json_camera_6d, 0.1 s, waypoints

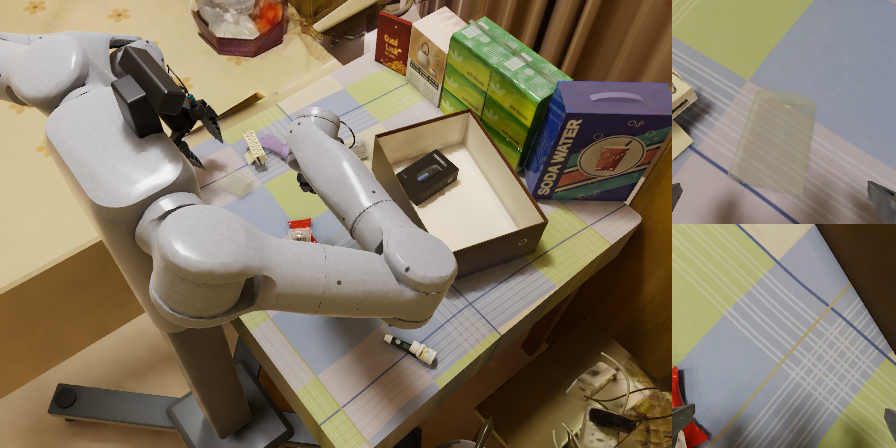R 14 -59 1292, 22 32 92, 96 9 -26, 82. L -281 -157 1420, 49 63 59, -35 77 -53, 83. Camera 1174, 0 -57 -82
{"right": {"position": [0.014, -0.059, 1.292], "rotation": [0.165, -0.945, 0.283, 0.961, 0.089, -0.262], "gripper": 0.082}, "left": {"position": [-0.281, -0.157, 1.420], "rotation": [0.797, -0.056, -0.601, -0.348, 0.771, -0.534], "gripper": 0.083}}

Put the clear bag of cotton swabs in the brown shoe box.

{"right": {"position": [-0.055, -0.011, 1.268], "rotation": [-0.053, -0.931, 0.361, 0.980, -0.118, -0.158], "gripper": 0.083}, "left": {"position": [-0.282, -0.156, 1.420], "rotation": [0.798, -0.064, -0.599, -0.338, 0.776, -0.532], "gripper": 0.083}}
